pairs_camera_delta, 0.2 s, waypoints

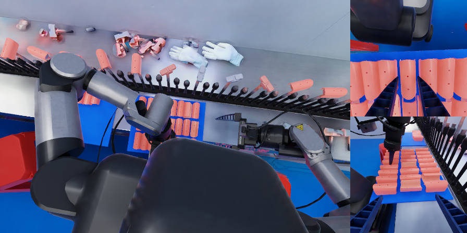R 176 63 765, -90 -6 42, 15 -97 18, 99. L -63 112 818, -3 43 90, -99 -12 2, 35. Camera 864, 0 -18 -98

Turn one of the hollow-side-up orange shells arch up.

R: position x=+0 y=+0 z=+0 grip=+1 | L: position x=+0 y=-2 z=-11 rotation rx=+0.1 ry=+0.0 rz=+0.0 grip=-1
